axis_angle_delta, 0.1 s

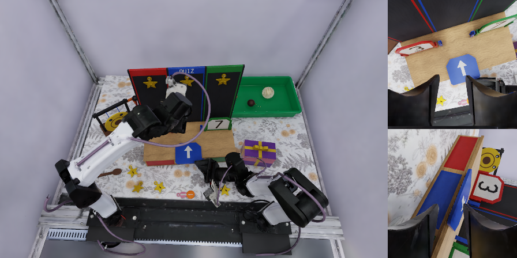R 211 -32 78, 11 92 -39, 9 38 92, 40. L 287 55 308, 71 -14 -69, -18 -98 1, 42. Camera -148 -20 999, 51 1 -86, 4 -100 1

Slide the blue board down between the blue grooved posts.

right position: 1.5 1.8 0.5; rotation: 0.45 -0.70 -0.55 3.5; gripper: 4.1
left position: 0.0 0.0 0.0; rotation: 0.96 0.16 -0.23 0.1; gripper: 4.2
